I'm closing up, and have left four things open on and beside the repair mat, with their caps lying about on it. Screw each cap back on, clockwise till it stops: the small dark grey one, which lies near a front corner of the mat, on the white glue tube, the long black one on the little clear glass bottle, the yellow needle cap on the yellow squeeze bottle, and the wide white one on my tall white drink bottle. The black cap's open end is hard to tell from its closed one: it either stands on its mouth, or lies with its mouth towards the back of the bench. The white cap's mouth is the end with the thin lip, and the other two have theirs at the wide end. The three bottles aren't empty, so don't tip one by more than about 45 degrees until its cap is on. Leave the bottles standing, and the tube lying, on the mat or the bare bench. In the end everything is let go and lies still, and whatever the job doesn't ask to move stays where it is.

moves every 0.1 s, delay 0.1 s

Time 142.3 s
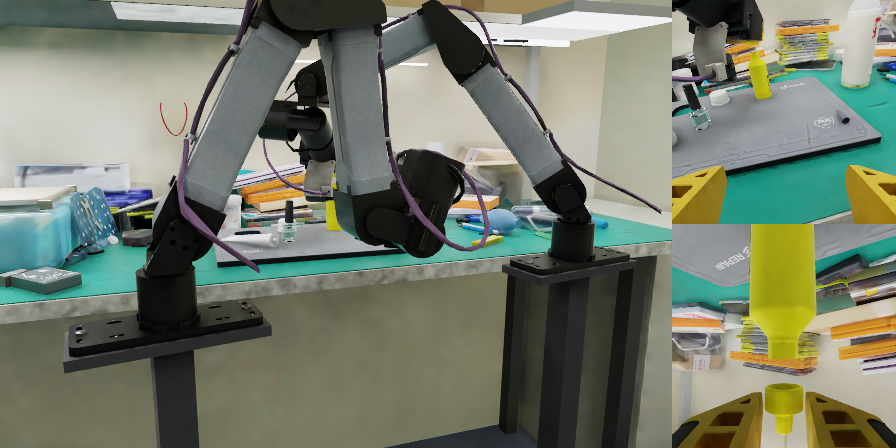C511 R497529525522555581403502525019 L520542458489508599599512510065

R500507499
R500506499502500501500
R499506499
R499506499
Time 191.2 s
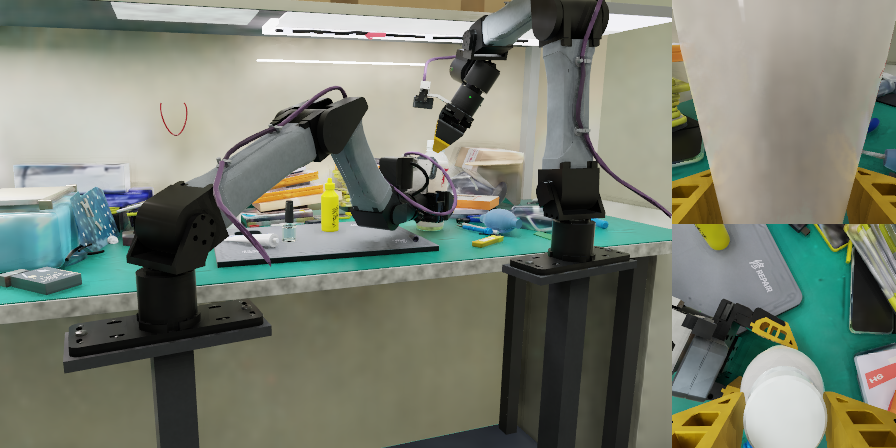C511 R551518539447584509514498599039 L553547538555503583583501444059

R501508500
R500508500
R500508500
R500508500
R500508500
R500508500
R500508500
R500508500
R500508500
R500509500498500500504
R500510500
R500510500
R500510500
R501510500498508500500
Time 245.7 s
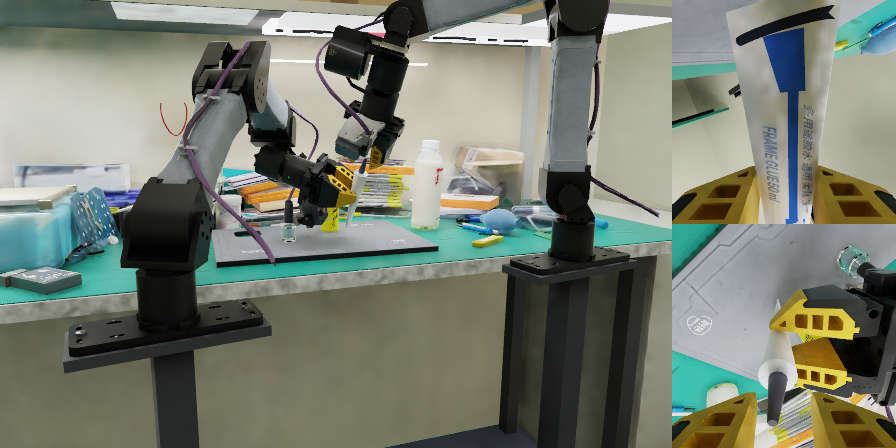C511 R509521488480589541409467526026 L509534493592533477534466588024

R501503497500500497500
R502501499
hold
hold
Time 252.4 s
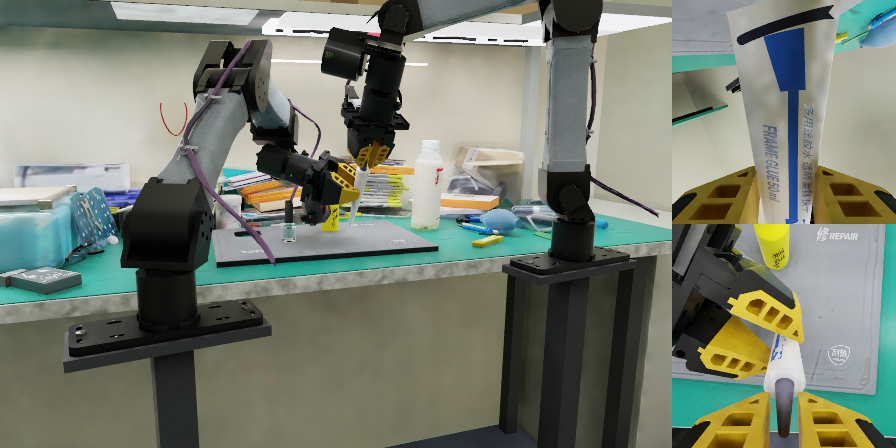C511 R512522487482589542593502537011 L510532493592531476534466588024

R500498500 L498505499
R500498500500500501490 L498505499
R500498500500500501504 L498505499
R500498500 L498505499
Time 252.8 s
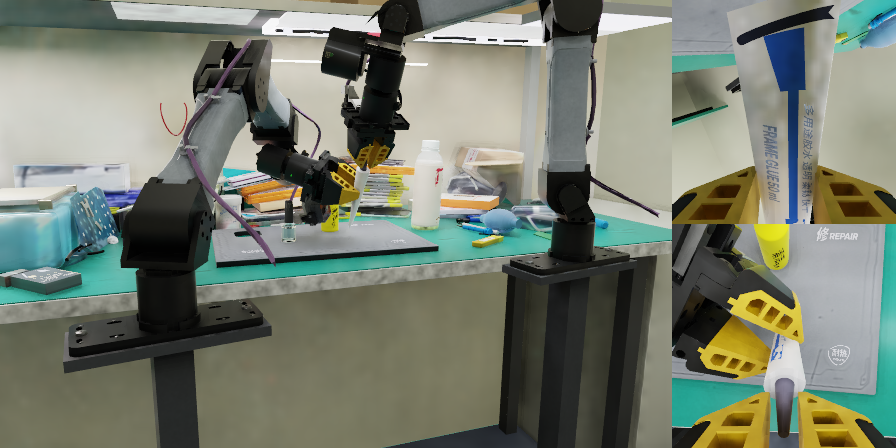C511 R512522487482589542593502537011 L510532493592531476534466588024

L499504499
L499504499
R500498500500500501490 L499504500
R500498500 L499504500
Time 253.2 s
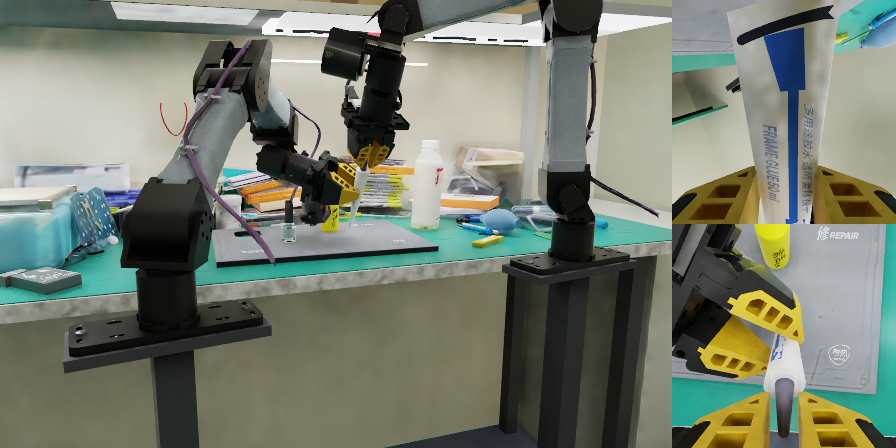C511 R512522487482589542593502537011 L510532493592531476534466588024

R500498501500500501504 L499504500
L499504500
L499504500
L499504500
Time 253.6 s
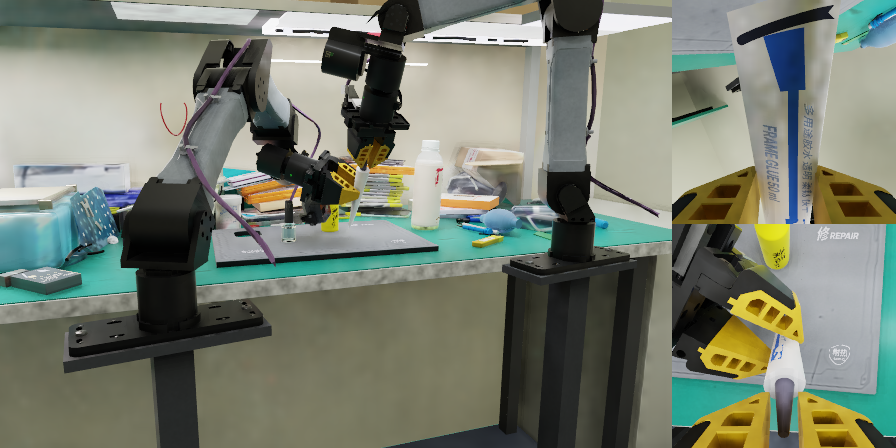C511 R512522487481589542593502537011 L510532493592531476534466588024

L499505500
L499505500
R499500500500500500490 L499506500
R499503502500500500504 L499506500
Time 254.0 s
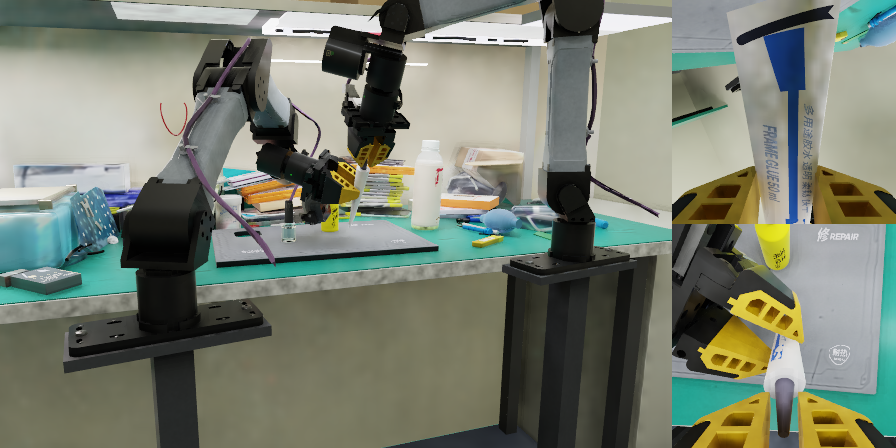C511 R512522487481589542593502537011 L510532493592531476534465588024

R498505503 L499506500
R498507504 L499506500
R497508502497517508490 L499506500
R497508503493535517490 L499506500
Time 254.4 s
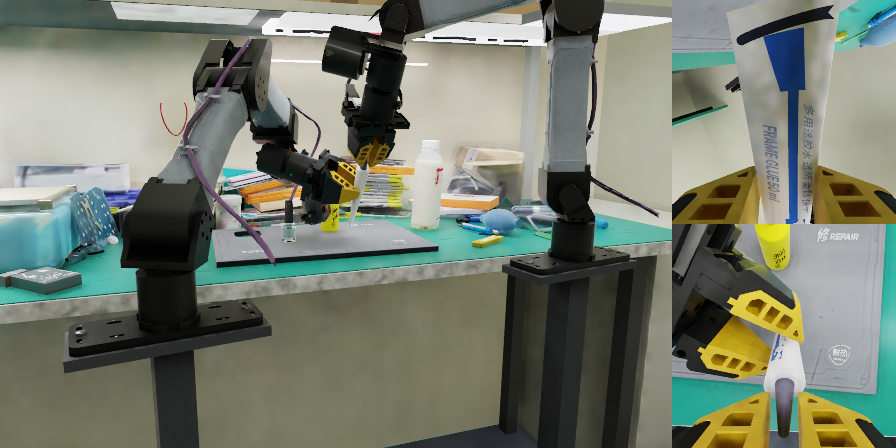C511 R512522487481589542593503536011 L510532493592531476534465588024

R497508503490551525504 L499506500
R497508503488561530500 L499505500
R497509504487566532500 L499505500
R498509504487568532490 L499505500
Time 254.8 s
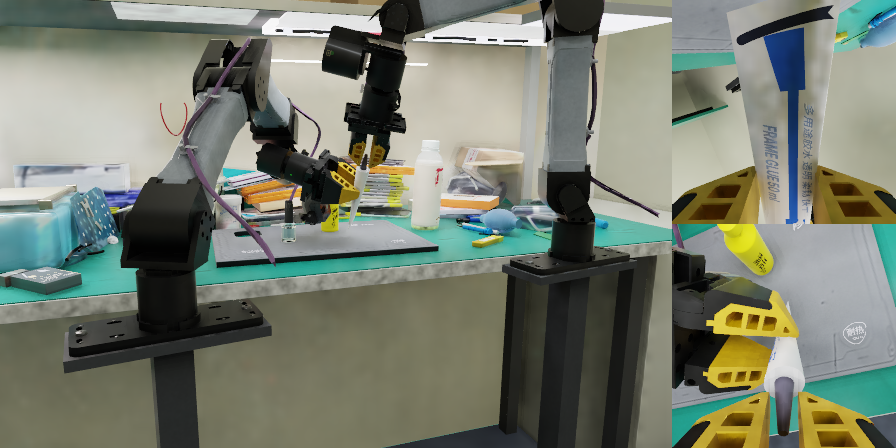C511 R511522486481589542597522497011 L510532493592531476534466587024

R498509504490551524490 L499505500
R499509504494534516504 L499505500
R499509504497520509500 L499504500
R499509504499512505500 L499504500
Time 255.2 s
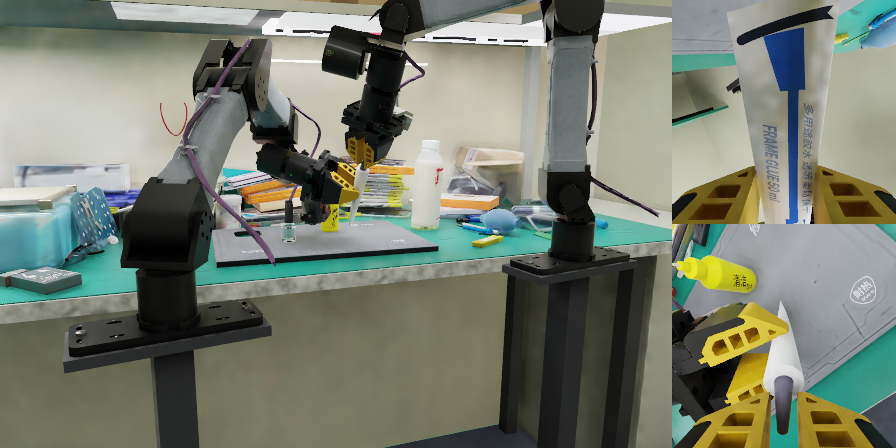C511 R511522486481589542580539454010 L510532493592531476534466587024

R499509504499508503500 L499504500
R500509504500506502500 L500504500
R500508504500504501500 L500503500
R500506504
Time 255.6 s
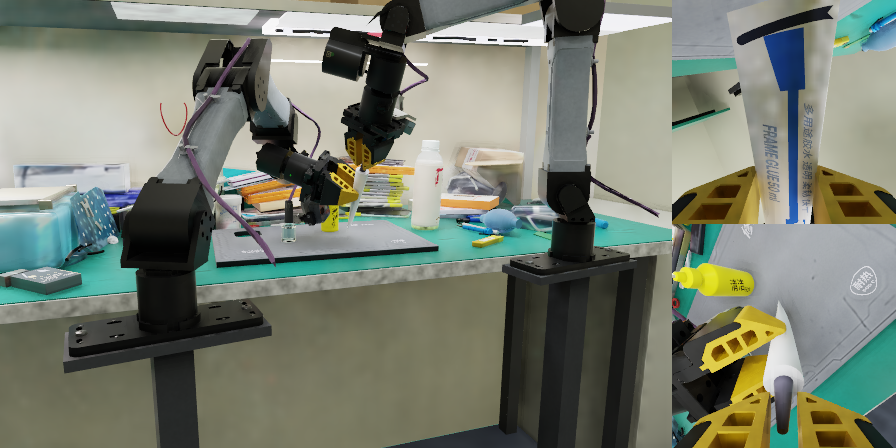C511 R510523486481588543575541448010 L510533493591533476535465587024

R501505504
R501504503
R501504503 L502499499
R501503502 L502498499
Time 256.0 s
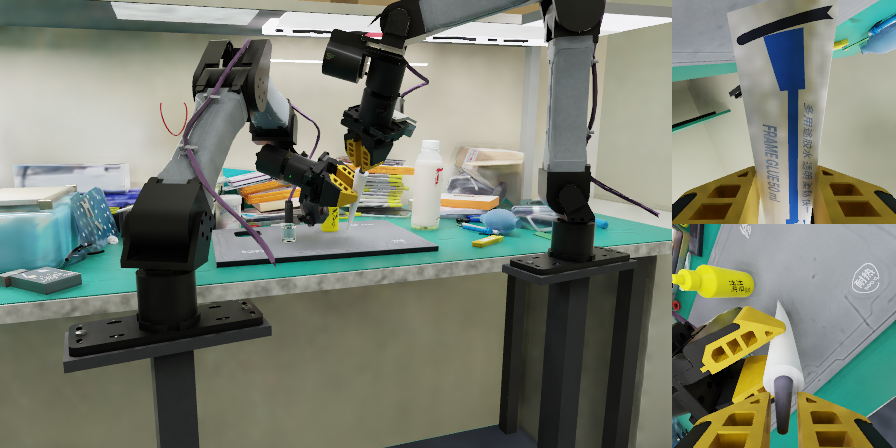C511 R510523486480588543573542447010 L510534493591533477535465587024

R501503502 L502498499
R501503502 L501498499
R501503502 L501498499
R501503502 L501499498
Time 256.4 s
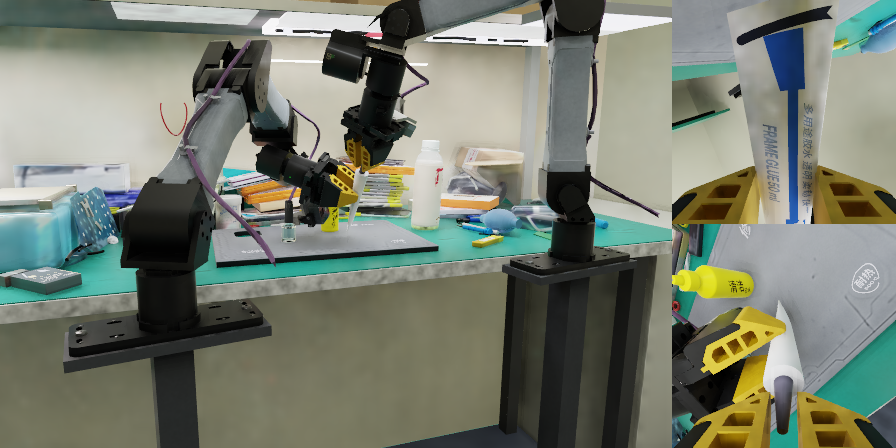C511 R510523486480588542573542446010 L510534493592533477535465587024

R501502502 L501499498
R501502501 L500499498
R501502501 L500499498
R501502501 L500499498
R501502501 L500499498
R501502501 L500499498
R501502501 L500499498
R501502501 L500498499
R501502501 L500498499
L500498499
L500497499
L500497499
L500497499
R501500501501500499528 L500497499
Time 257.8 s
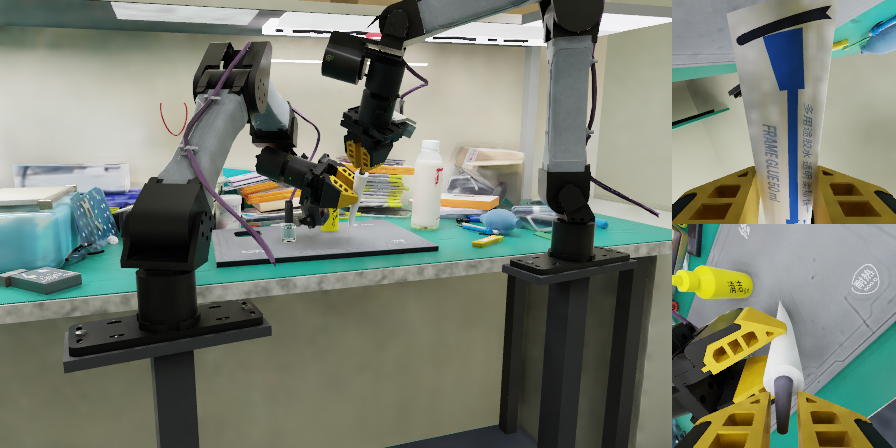C511 R510524486481589542574541446010 L510534493592532476535466587024

R501499500501500499528 L501497499
R501500497499499499517 L501496500
R498503489495497500500 L503491503500499497490
R497504486493497500500 L503490504501498496490
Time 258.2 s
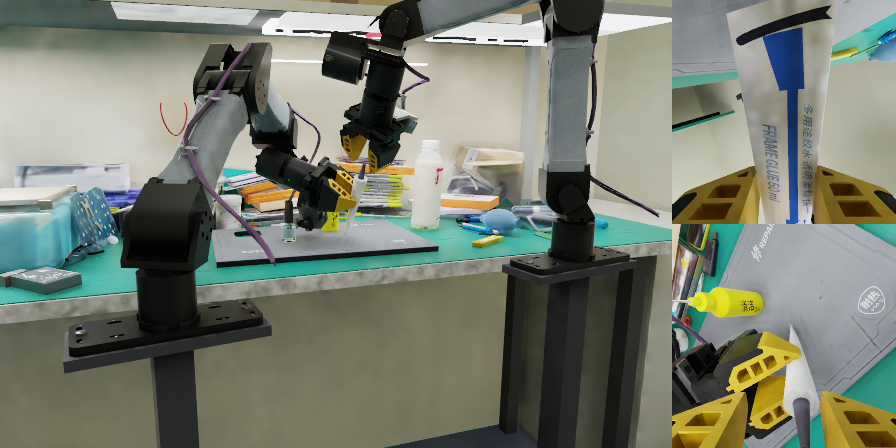C511 R511522490484585550573544448037 L509536492590536475537468587024

R497504485492497501500 L503490504501499496490
R499491478492494499500 L503491504501498496490
R502478472493490497500 L503491504501498496490
R516476468493489497511 L504491502502500501490
